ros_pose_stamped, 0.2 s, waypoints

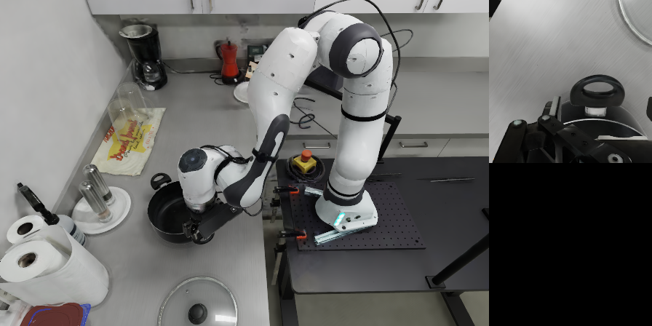R 463 124 170, 0 -3 -100, 77 63 -2, 88. Camera 349 607 1000, -1 -68 -73, -100 2 0
pose: {position: {x: 0.4635, y: 0.1241, z: 0.1700}, orientation: {x: 0.427, y: 0.904, z: -0.014, w: 0.004}}
gripper: {position: 0.0879}

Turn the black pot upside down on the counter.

pose: {position: {x: 0.4643, y: 0.1290, z: 0.1129}, orientation: {x: 0.435, y: 0.900, z: 0.000, w: 0.002}}
